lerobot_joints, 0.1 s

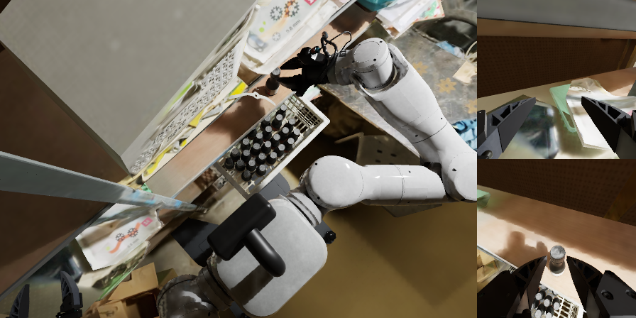R joints -4 43 16 -130 74 43 39, 297 -370 128, 67 34 -66, 45 -89 0, 36. L joints -36 61 -2 -126 -58 41 -61, 255 424 201, 90 -34 -26, -35 -94 -1, 90. Camera 87 -11 858, 15 -13 -98, -66 -76 0
{"right_j1.pos": -4.3, "right_j2.pos": 42.8, "right_j3.pos": 15.6, "right_j4.pos": -129.9, "right_j5.pos": 73.8, "right_j6.pos": 42.7, "right_j7.pos": 39.4, "right_grip.pos": 40, "left_j1.pos": -36.1, "left_j2.pos": 60.6, "left_j3.pos": -1.9, "left_j4.pos": -125.6, "left_j5.pos": -58.3, "left_j6.pos": 41.4, "left_j7.pos": -60.7, "left_grip.pos": 100}

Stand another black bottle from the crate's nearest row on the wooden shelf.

{"right_j1.pos": -4.4, "right_j2.pos": 44.8, "right_j3.pos": 15.6, "right_j4.pos": -130.2, "right_j5.pos": 73.1, "right_j6.pos": 41.7, "right_j7.pos": 41.2, "right_grip.pos": 41, "left_j1.pos": -36.1, "left_j2.pos": 60.6, "left_j3.pos": -1.9, "left_j4.pos": -125.6, "left_j5.pos": -58.3, "left_j6.pos": 41.4, "left_j7.pos": -60.7, "left_grip.pos": 100}
